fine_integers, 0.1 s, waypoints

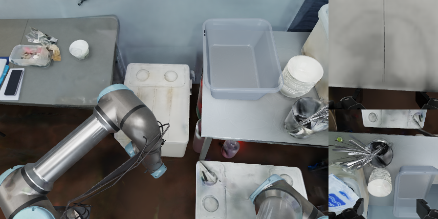R 371 -463 1218, 48 -2 -87, 2 100 -1, 88. L 483 163 363, 14 14 -98, -4 -99 -15, 87. Camera 6 -1 1728, 46 6 -89, 3 -100 -5
37101,-46278,121821,246,26359,-204,8756,48309,16270,36318,-29898,680,-2028,8740

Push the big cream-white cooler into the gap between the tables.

37102,-46279,121825,246,26358,-205,8760,51622,15686,37085,-29961,523,-2272,8760
